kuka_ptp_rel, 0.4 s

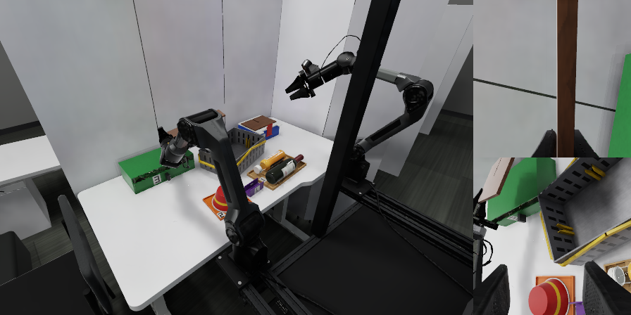R joints 6 58 -60 39 54 11, 266 -179 359, 62 56 -55, -2 -69 -73, 41. L joints 4 115 -61 39 -47 48, 536 250 193, 91 -38 -17, -26 -21 -94, 6. Camera -306 599 662, 64 -55 -54, -65 -76 0

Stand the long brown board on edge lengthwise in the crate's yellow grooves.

R: PTP_REL {A1 -0.41, A2 8.87, A3 -5.38, A4 5.44, A5 0.05, A6 1.72}
R: GRIP(40.4)
L: PTP_REL {A1 -5.00, A2 1.05, A3 -1.66, A4 -0.11, A5 -0.29, A6 -3.56}
L: GRIP(0.0)
